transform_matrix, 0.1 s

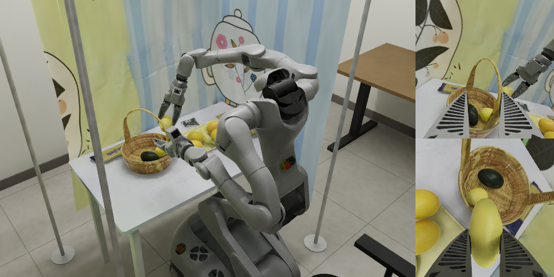R 626 61 141, 9 36 -93, 66 68 33, 64. L 410 226 244, 97 -12 -22, -6 -96 29, 70. Camera -853 1010 1237, 64 -53 -56, -64 -77 0
right matrix: -0.750 0.655 0.093 0.626 0.639 0.680 0.359 0.061 0.172 0.329 -0.929 0.141; gripper: 0.064
left matrix: 0.249 -0.055 0.967 0.410 0.268 -0.956 -0.123 0.226 0.931 0.289 -0.223 0.244; gripper: 0.070

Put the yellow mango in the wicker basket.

right matrix: -0.733 0.673 0.093 0.625 0.654 0.662 0.366 0.065 0.185 0.329 -0.926 0.142; gripper: 0.058
left matrix: 0.250 -0.055 0.967 0.410 0.267 -0.956 -0.123 0.226 0.931 0.288 -0.224 0.244
